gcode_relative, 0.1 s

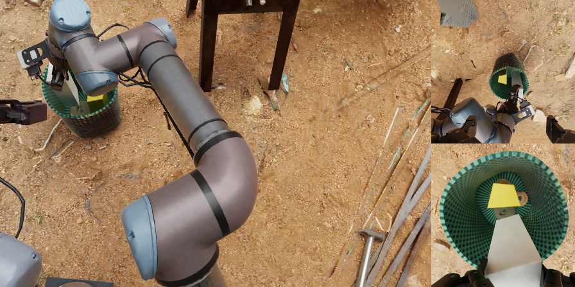R 588 393 303, -2 35 -94, -100 0 2, 60. L 371 329 653, 47 2 -88, -4 100 0, 88. Camera 152 16 1307, 28 -5 -96, 9 -99 8

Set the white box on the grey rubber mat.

T1 G91 G1 X0.1 Y-0.4 Z5.6 A0.0 B0.0 C0.0 S19.9
